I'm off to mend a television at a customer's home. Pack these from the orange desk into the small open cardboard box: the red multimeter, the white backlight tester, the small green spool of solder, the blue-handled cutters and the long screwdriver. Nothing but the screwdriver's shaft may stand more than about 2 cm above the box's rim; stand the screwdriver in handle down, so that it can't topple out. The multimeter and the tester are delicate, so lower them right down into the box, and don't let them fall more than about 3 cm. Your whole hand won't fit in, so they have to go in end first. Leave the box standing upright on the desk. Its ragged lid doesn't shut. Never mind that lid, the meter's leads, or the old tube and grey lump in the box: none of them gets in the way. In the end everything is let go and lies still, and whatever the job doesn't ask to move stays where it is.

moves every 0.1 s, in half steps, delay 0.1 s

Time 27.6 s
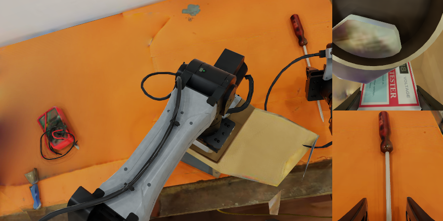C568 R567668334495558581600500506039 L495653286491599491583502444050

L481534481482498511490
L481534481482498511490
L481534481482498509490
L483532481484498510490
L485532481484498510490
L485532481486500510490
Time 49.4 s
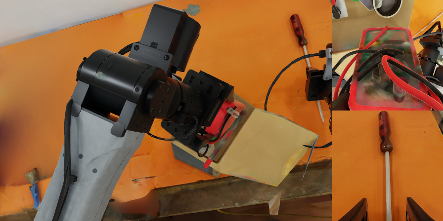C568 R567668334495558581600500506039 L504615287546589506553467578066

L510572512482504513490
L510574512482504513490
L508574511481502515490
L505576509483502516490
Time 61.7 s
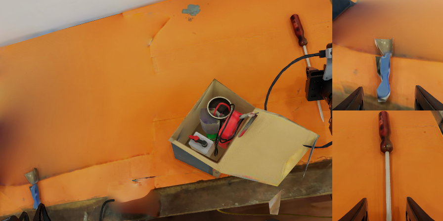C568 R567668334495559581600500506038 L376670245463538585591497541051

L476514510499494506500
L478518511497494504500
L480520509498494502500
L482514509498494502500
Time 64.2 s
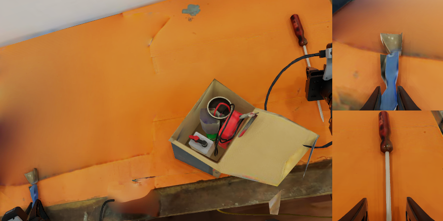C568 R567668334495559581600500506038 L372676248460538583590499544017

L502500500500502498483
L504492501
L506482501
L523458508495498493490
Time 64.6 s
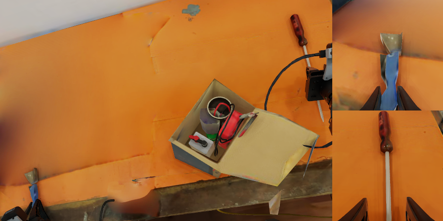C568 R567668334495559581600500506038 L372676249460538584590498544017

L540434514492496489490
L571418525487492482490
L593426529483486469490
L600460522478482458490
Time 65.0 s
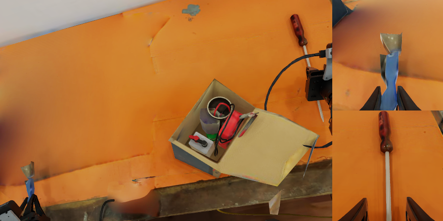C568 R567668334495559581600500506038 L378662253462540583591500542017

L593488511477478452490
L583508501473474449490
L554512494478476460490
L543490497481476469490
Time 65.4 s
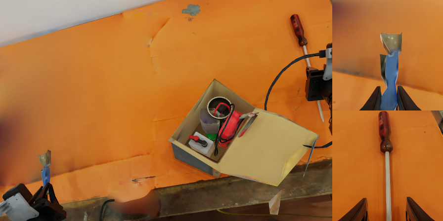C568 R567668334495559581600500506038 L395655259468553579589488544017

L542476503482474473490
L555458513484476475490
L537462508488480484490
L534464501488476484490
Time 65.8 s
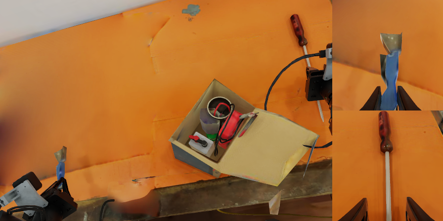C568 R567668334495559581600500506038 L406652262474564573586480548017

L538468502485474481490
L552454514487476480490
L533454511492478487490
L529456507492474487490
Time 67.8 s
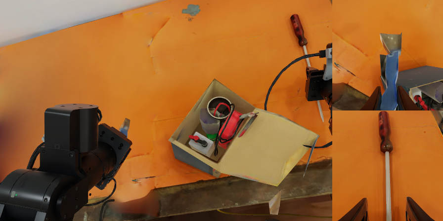C568 R567668334495559581600500506038 L454627280500590543559466573017

L551468512488482484490
L565458522489482480490
L552468514491486482490
L549472510489484482490
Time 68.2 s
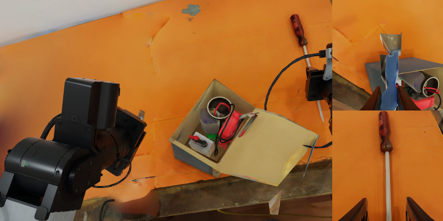C568 R567668333495559581600500506038 L464622284506592538552465578017

L555472511487484482490
L570464521487484480490
L555474513490488484490
L553478510488486484490
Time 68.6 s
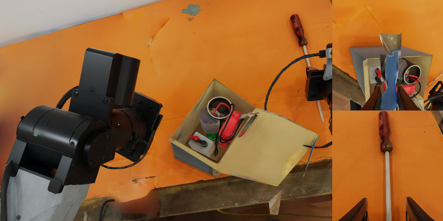C568 R567668333495559581600500506038 L474617288513593533545464582017

L555476511487486482490
L570470521485486479490
L557480513488488484490
L551490508486488486490
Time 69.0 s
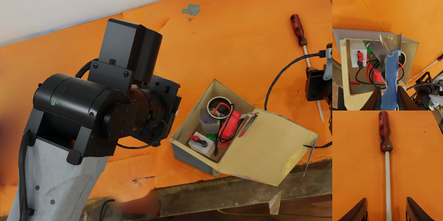C568 R567668333495559581600500506038 L484613292521593529538464585017

L542496503486488486490
L543494509488488486490
L541496508490490486490
L533498507491492491490
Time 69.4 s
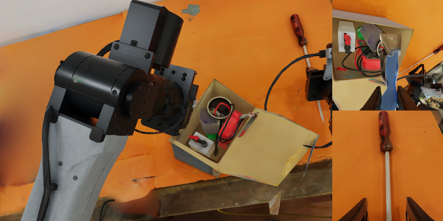C568 R567668333495559581600500506038 L492613294527593525533467589017

L526496504493492493490
L520498503495492493490
L516500502495494493490
L516502502495494495490
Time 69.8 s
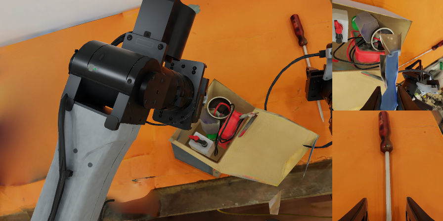C568 R567668333495559581600500506038 L496613296530593522529469590017

L517504507497494495490
L519504507497496495490
L514502504499496496490
L507498505
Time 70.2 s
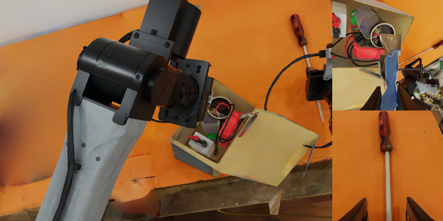C568 R567668333495559581600500506038 L498614296532593520527470592017

L505496505
L503496505
L503496505
L503496505
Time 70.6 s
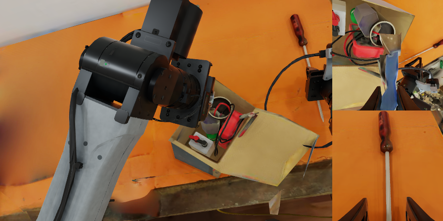C568 R567668333495559581600500506038 L499614296533592520526471592017

L501496504
L501496504
L499498504
hold
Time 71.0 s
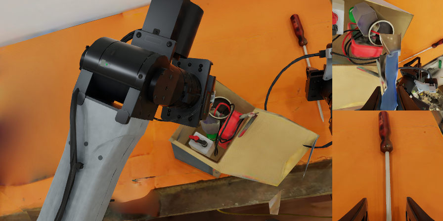C568 R567668333495559581600500506038 L499614296533592521526470592017

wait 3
R501504504 L500502502500500502490
R501510508 L501506504498500502490
R499522518500496500500 L503524509493498505490
R500530528 L505542509489498508490
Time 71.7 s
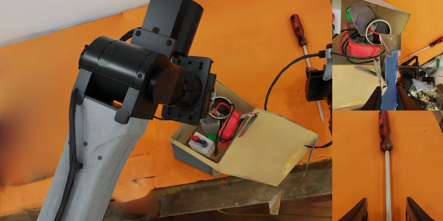C568 R567670333495559580600500506038 L500614297534592522525469592017

R499530534 L505562509482498509490
R496524536506496499500 L503574509480498511490
R497518532506496499500 L501576508480498513490
R497516530508496499500 L501578508480500513490
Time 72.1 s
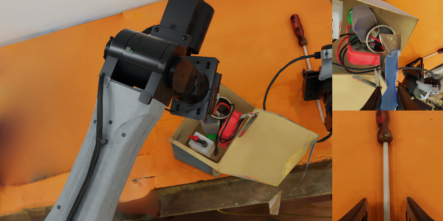C568 R568677336495561579600501506038 L501622300530594515526477594017

R496510526508496499500 L501580506482500513490
R495506521506496499500 L501580506482500513490
R494506513 L500578502486500510490
R495506507 L496576499491500509490
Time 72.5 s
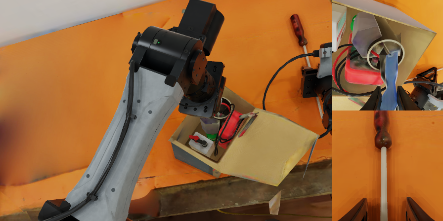C568 R568678339495559581600501506038 L503634302526596507527486595017

R493506505 L494560497493498507490
R493506505 L494552497495498505490
R493506505 L496542499
R493506503 L493546495
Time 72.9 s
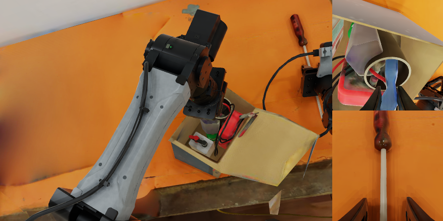C568 R568678340494558581600501506038 L503643303524597505527489596017

R494506499 L493536493
R494506497 L493528495
R494506497 L493522495
R494506497 L493520493
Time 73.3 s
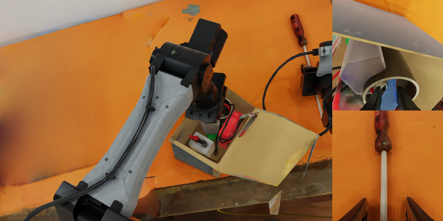C568 R568678341494558581600500507038 L503648303524597503527490596017

R496506497 L493518493
R499506496 L493514493
R499506496 L493510493
R499506496 L493510493
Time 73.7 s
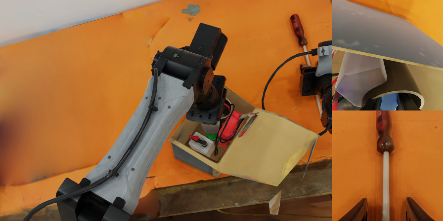C568 R567678341494558581600500508038 L503651303524597503527490596017

R499506496 L491508491
R499506496 L491506491
R499506496 L491502491
R501506496 L491500491
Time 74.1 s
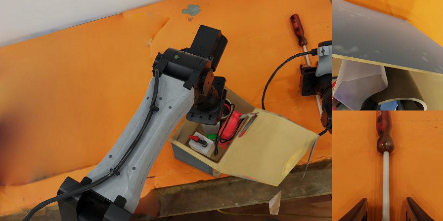C568 R567678341494558581600500508038 L503652303524597503527490596017

R499506496 L491500491
R499506496 L491500491
R499506496 L493496493
R499506496 L493494493
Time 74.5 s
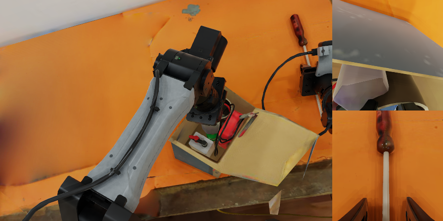C568 R567678341494558581600500508038 L503653303523597503527490596016

R499506496 L495492493
R499506496 L497492495
R499506496 L498490498
R501504496 L498492498
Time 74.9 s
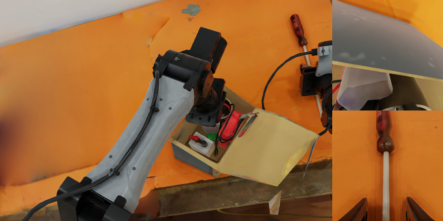C568 R567678341494558581600500508038 L502653302523597503527491596016

R499506496 L498496498
R499506496
R499504496
R499504496
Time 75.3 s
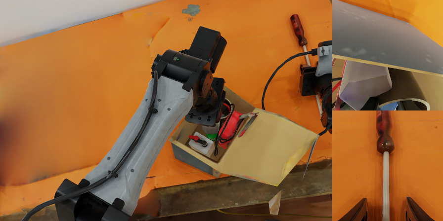C568 R567678341494558581600500508038 L502652302523597504527490596016

R501504496
R501504496
R501504496
R501504496
R501504496498500500461 L502500500502500500514
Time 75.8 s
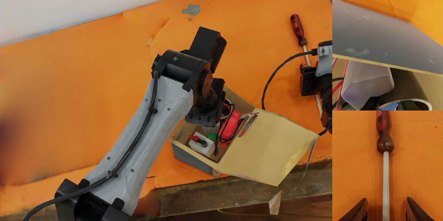C568 R567678341494558581600500508038 L502652302523597503527491596016

R501504496498500500461 L500500500502500500512
R507504497498504498483 L500500500502500500510
R509504497498504498494
R509504497498504498494 L502504502
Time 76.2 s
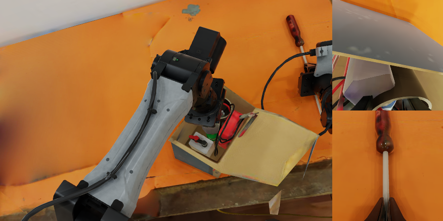C568 R566678341491558581599502510006 L502652301522597503526490596028

R509504497498504498494 L502504502
R510496498 L502498502
R510486498 L502494502
R505460493491508503494 L502472500
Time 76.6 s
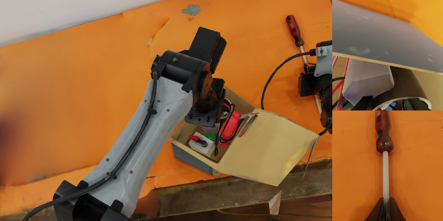C568 R566678341491558581599502510006 L502652302522597504526490596028

R502430490489510506494 L502450500
R489402480479514515494 L489424504500498498500
R479382479474518522494 L473412504498494500500
R474374482478520525494 L445432502496486501510
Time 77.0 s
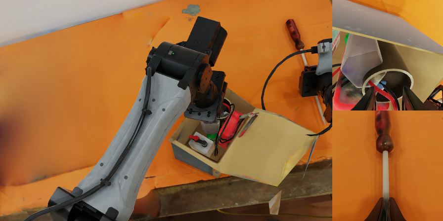C568 R564674336490568573599507507006 L503643303524597507526486595028

R472372485482522524494 L420454504493480503510
R477380490491520521494 L413478501491478503505
R477382492495520519494 L412480507496478501508
R476380496497520518494 L414480509498478500508
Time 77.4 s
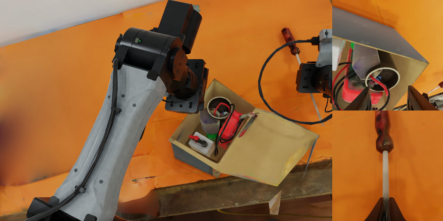C568 R558664329486580558598519497006 L492635305523597510517486598039

R474372500501520518494 L414482509500478500505
R471366504503520519494 L409488512500478500509
R469366501503522519494 L409490514500478500508
R468370499503520521494 L412490517502478500500
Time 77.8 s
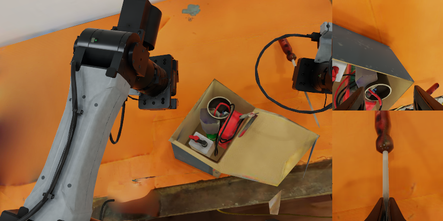C568 R552656323483587546596526487006 L478632308522597514505485599051

R464374494503520523494 L412490519502478500506
R463376492503520523494 L412490517502478498506
R461376492503518523494 L412490519504480499500
R457376489503518523494 L412488519504480499500
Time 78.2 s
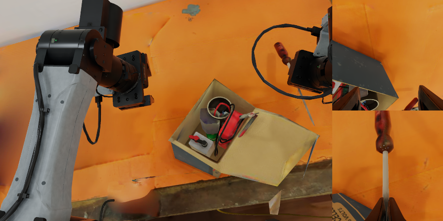C568 R546646317479591536592531475006 L464631311520596517491484598058

R455378487502518525494 L414486521506480499500
R456382485502518525494 L415484523506480499500
R452382482500520526494 L415484525509480497500
R449382478498520526494 L413488527509480497500
